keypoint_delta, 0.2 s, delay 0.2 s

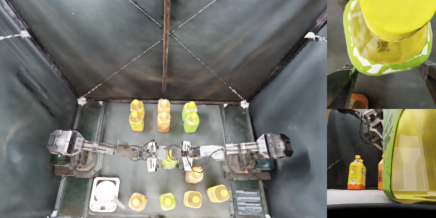R 90 1095 211, -55 84 1, 2 0 100, 68. L 17 1093 209, 64 77 2, -2 -2 100, 69. Camera 1251, 2 90 43, 100 -2 0

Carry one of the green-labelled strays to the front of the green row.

R545498554490492513488494482 L542496552504496484504494517
